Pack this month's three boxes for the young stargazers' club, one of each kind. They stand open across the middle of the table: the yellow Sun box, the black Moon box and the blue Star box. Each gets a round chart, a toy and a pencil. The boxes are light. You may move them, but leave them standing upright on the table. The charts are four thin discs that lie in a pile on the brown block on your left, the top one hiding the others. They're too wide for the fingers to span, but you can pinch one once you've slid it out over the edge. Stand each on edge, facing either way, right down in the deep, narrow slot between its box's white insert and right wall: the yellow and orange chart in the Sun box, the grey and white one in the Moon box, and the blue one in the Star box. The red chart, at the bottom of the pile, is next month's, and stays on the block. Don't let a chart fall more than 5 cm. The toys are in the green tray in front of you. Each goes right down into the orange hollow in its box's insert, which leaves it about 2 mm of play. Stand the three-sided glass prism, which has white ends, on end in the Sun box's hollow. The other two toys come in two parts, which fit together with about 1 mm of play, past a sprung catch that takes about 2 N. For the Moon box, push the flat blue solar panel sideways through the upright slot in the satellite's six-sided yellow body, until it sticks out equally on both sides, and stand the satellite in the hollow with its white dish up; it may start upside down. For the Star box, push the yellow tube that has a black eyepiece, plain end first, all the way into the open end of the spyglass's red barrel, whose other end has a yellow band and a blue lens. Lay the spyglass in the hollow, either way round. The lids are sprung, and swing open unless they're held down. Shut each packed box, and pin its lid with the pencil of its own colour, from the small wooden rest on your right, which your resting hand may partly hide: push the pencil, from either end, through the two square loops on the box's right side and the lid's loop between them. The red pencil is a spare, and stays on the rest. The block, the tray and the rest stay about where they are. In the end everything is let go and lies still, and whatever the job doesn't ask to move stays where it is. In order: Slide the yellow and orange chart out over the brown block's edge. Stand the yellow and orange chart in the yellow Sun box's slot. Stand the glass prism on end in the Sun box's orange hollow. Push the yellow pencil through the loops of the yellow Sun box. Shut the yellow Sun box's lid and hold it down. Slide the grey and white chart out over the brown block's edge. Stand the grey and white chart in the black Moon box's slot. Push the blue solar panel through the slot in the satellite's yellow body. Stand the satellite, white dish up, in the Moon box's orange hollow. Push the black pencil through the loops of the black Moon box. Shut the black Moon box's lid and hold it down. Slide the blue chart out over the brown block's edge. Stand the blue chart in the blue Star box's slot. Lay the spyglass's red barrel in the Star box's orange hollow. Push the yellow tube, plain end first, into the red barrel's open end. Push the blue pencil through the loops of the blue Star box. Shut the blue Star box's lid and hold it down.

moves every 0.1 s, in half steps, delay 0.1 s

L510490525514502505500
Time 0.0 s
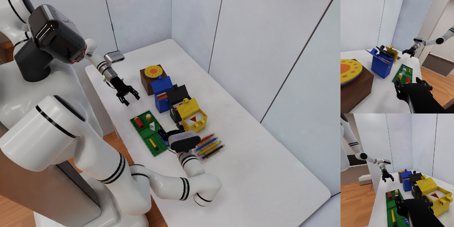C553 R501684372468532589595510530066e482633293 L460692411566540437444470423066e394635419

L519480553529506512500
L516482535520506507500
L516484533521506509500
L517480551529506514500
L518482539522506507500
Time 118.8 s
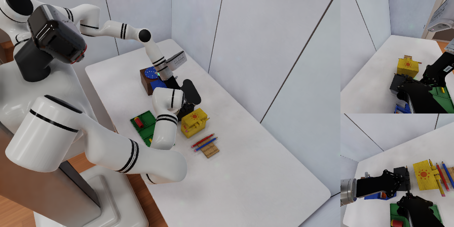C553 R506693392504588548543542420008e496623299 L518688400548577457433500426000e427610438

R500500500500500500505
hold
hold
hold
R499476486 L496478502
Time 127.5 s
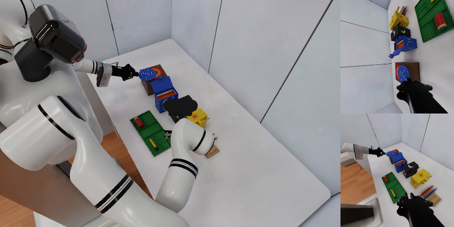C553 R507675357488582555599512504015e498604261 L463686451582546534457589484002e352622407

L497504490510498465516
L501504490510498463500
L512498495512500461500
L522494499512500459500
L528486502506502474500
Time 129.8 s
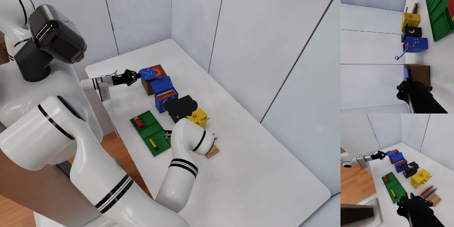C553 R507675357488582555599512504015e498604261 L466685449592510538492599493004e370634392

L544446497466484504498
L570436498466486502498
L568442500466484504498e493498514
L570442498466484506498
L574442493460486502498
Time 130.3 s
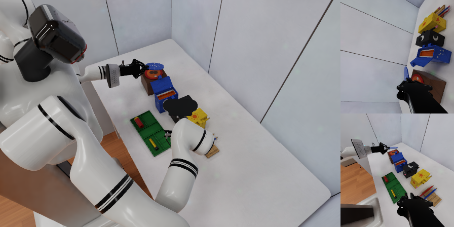C553 R507675357488582555599512504015e498604261 L479670448585526545491593464004e364631386

L569446488464482502498
L567454480468480504498e581534521
L558466472470476504498e584530561
L550470473480474507498
L542480467483474509498
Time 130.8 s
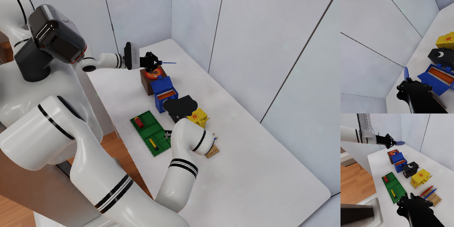C553 R507675357488582555599512504015e498604261 L494661443574545550498576435004e382637394

L540484459483472509498e640496586
L533494456483472509498e651478575
L531494456487472511498
L525500456487472511498
L525500450483472511498
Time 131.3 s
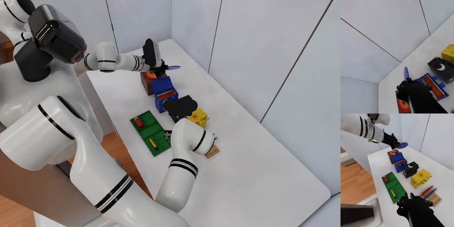C553 R507675357488582555599512504015e498604261 L500662434553561559512564424004e414634410

L521500455481474511498e610436499
L519498459479476509498
L512500467475478512498
L508502467473478512498
L504500472471480510498
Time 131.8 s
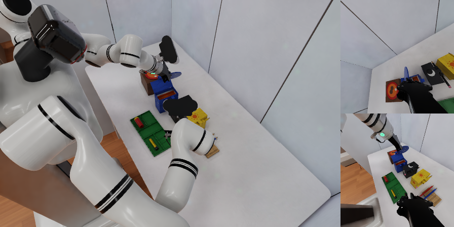C553 R507675357488582555599512504015e498604261 L502664425531577555526549417004e437621408

L503500476468482508498e535456516
L497498486466484506498e526458536
L496494496464486506498
L492494500464486506498
L490496497464486506498
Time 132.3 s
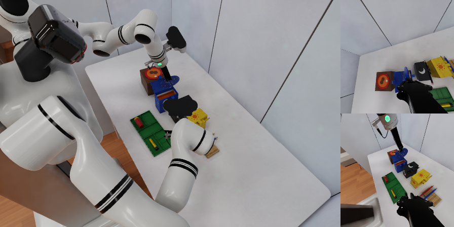C553 R507675357488582555599512504015e498604261 L501665420517593533536525410004e444612412

L490496497464486506498e503470546
L490496497464486506498e499468550
L500498500476490501498
L506506498488496501498
L507510490
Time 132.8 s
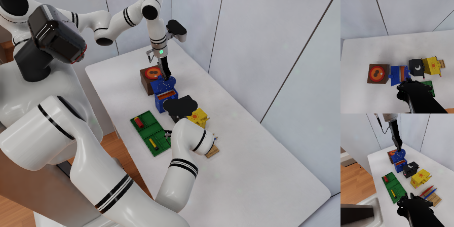C553 R507675357488582555599512504015e498604261 L498665419510599509544504410004e444607420

L507508492496498498498
L507506492e499494512
L504508492496498500498e497492514
L506506496
L506504498496498500498
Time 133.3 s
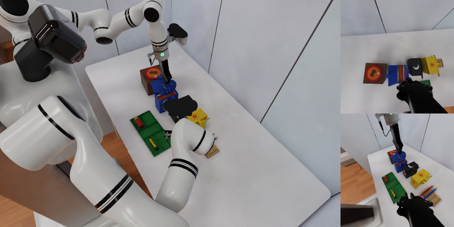C553 R507675357488582555599512504015e498604261 L499668417509599506544501410004e444606421

L506502496
L504498498
L506498500
L504498500
L504498500
L504498500
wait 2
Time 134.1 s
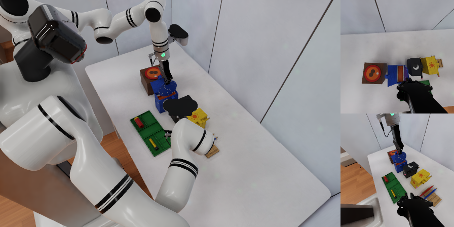C553 R507675357488582555599512504015e498604261 L500668417509600504545500411004e444606421

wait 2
L500508500
L502516500502498498498
L502520494
L503518488
L502518492e498500504
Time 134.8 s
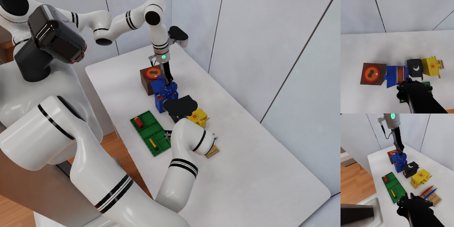C553 R507675357488582555599512504015e498604261 L500670416510599505546500411004e444608421

L500520496e497498510
L498518500
L498518502
L498526502
L496536502
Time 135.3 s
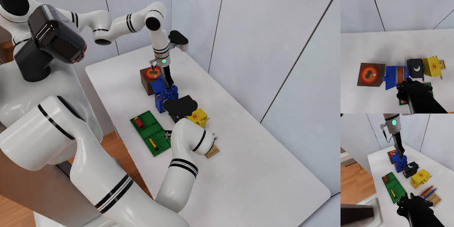C553 R507675357488582555599512504015e498604261 L501675416510599505546500411004e443608421

L496540500
L496540498
L498534498
L496520498e496498508
L496516498e497496510
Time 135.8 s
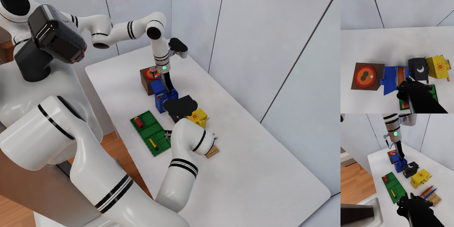C553 R507675357488582555599512504015e498604261 L500683416510599505546500411004e441611421

L500516502
L500518502
L498516500
L496514498
L496514498
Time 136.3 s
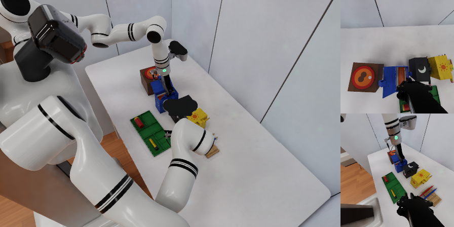C553 R507675357488582555599512504015e498604261 L501686416510599505546500411004e440611422

L498514498e500496508
L498512498e500494508
L500504502
hold
hold
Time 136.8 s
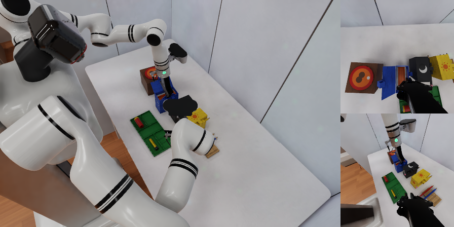C553 R507675357488582555599512504015e498604261 L500688416510599505546500411004e440611423

hold
L498502500500500500514
L498500500500500500506
hold
hold
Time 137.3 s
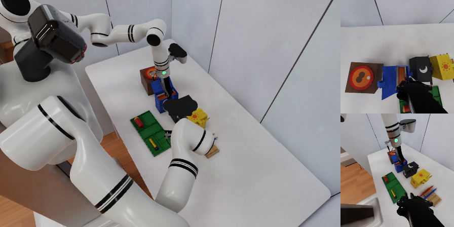C553 R507675357488582555599512504015e498604261 L500689416510599505546500411010e440611423

hold
hold
hold
R492514498504496500513 L496472500
R486528499506492500513 L492442498
R482532497504494504509 L496434500
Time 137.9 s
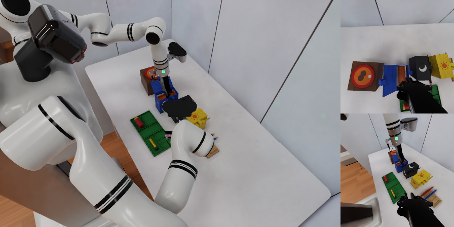C553 R506676356487582556599511507021e497605261 L499685415509599505546500411008e439611424

R482530501504494504500 L475474488498510492527
R480534501506492504500 L454512473493520482527
R482530501504494504500 L446530475493516486518
R484526501502494502500 L448530475493514486500
R484524503502490498500 L448526467493520482500
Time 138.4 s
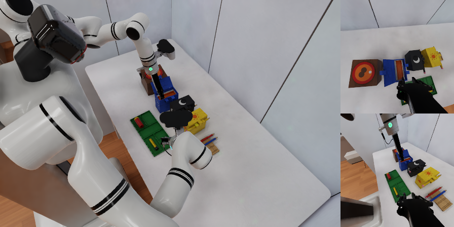C553 R502684356482579558598512514026e493609261 L492682411520598500535493406034e428618429

R486522501502492500500 L450526471493516486500
R486524501502492500500 L452526477493518484500e407528518
R482530501502490500500 L450528473493526480500e389522519
R486520503500492500500 L459522484495516488500
R488518503500492498500 L467520490497518490500
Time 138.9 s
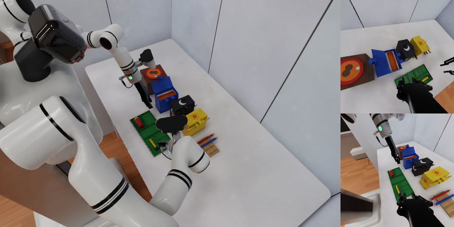C553 R498690356478579557597510523026e492613263 L479688403533594489514484402034e405626432

R486522505500486494500 L471520482499530484500
R482526503498484494500 L461526484497532486500
R484522505498484494500 L467524490499534488500
R486522503496484494500 L476520495501534490500
R486520503496486494500 L480520495502534492500
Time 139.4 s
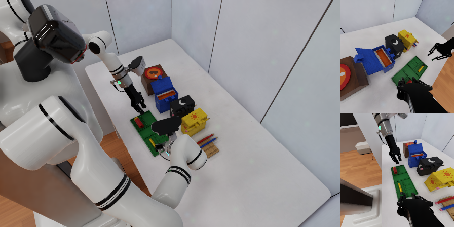C553 R495696356475581553594507534026e493614266 L472693398539589477483483403034e390625435

R488518505498486494500 L486518499504534492500
R488518505498486494500 L488518501505536492500
R488516505498488494500 L490516501505536492500
R488514503498488494500 L490516501506536494500
R490512503498488494500 L490516501504536494500
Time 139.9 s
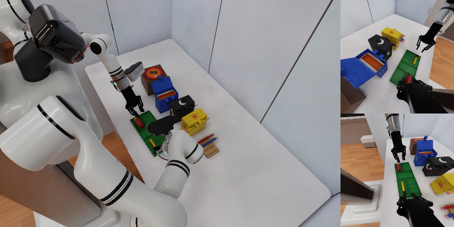C553 R492700356473584547589503545026e495616270 L468698397536587468450489414034e387621440

R492512504498490496500 L492514500504536492500
R494510502498492496500 L494512500504532492500
R494508502498492496500 L494512498504526494500
R494508502500494498500 L496510500504522496500
R494504502e494510504 L498504500502512498500
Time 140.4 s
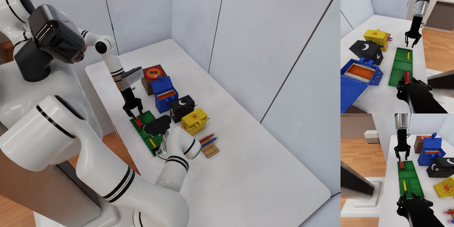C553 R491703357473586544586501551026e496616272 L465702396531587461427495432034e389617444

R496504500500498500500 L500504502502512498500
R494506500498496498500 L498508500504518496500
R494508500498494498500 L498508500504520496500
R496506502 L498506498502516496500
R496502502 L500504500500508498500
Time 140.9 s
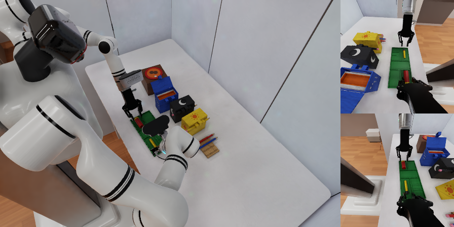C553 R490704357473586542584500554026e495617274 L464703396527587459417499444034e392616445

R496500502
hold
hold
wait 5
R496508504 L504506496
R495514508 L506514494
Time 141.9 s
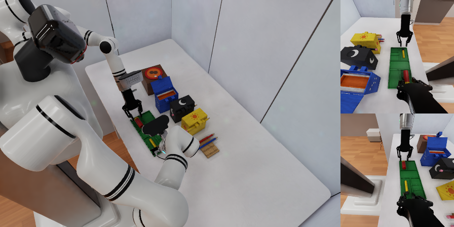C553 R489705357472586542584501555026e495618274 L464704396527587458416499445034e392617445

R495518510 L505518490
R496516508 L505516490
R496514506 L505512492
R500508504 L502508496
R500508504 L500506496
